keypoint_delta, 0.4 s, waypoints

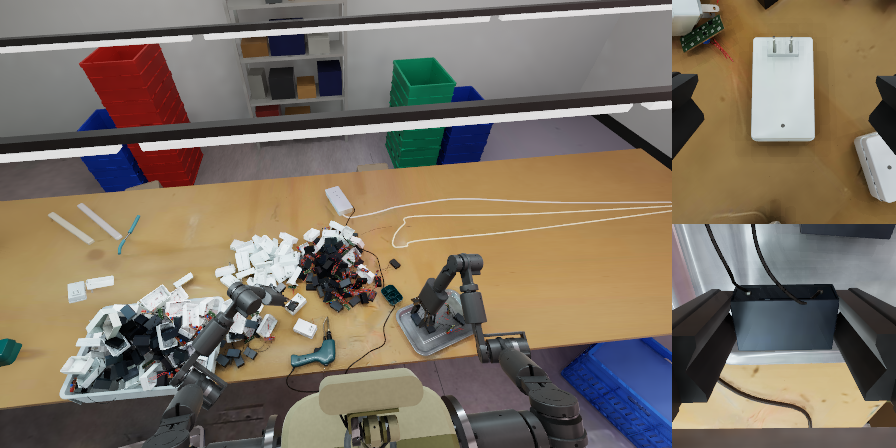R 293 1189 598, -21 97 -8, 37 1 -93, 47. L -225 1149 674, 34 85 41, 76 0 -65, 76. Camera 1245, -2 73 69, 100 3 0

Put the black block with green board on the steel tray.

R499526500517500458485499540 L500500500504500497497500503
